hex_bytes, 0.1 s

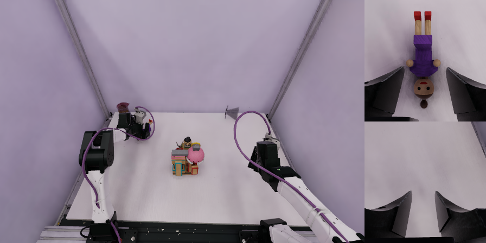R 351 691 403, 32 62 71, 91 0 -41, 42. L -249 789 690, 41 54 73, 88 -1 -48, 77. Camera 825, 0 71 70, 100 1 0

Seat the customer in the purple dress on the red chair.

8008008008008008008117F880181D8077FF80217C
